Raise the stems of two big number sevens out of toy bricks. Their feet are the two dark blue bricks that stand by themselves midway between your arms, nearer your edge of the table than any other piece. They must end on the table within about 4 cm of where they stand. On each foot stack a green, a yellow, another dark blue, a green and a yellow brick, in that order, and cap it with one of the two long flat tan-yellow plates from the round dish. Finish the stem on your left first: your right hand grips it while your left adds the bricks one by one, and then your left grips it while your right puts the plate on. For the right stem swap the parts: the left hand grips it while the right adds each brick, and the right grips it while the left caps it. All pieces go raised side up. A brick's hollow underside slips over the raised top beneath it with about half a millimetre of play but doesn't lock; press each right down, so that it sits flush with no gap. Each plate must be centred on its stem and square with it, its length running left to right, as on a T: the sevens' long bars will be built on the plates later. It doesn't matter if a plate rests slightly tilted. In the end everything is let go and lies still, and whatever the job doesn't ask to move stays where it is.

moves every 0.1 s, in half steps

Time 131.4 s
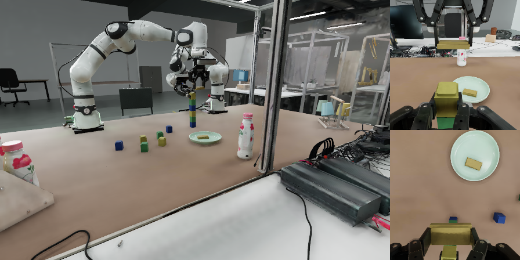C516 R505525565500600502417501444063e388451586 L497539582552529419416501446032e488452728

R445486564505502509490 L501506502
R443494560503502510490 L501506502
R440500560503502510490 L501506502
R443502556501502509490 L501506502
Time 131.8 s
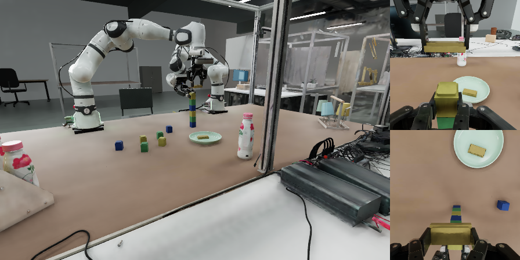C516 R502524576499600505417501445063e385448589 L497539582552529419416501446032e488452728

R449500540500502507490 L501506502
R457510526500500507490 L501506502
R463516513 L501506502
R468522505 L501506502
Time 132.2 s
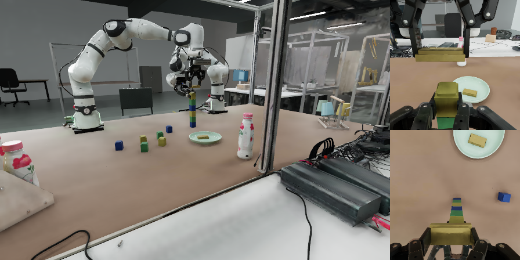C516 R499525581497600505416501445063e383447591 L497539582552529419416501446032e488452728

R470522504 L501506502
R472520508 L501506502
R471518510e483488510 L501506502
R472518512e483488510 L501506502
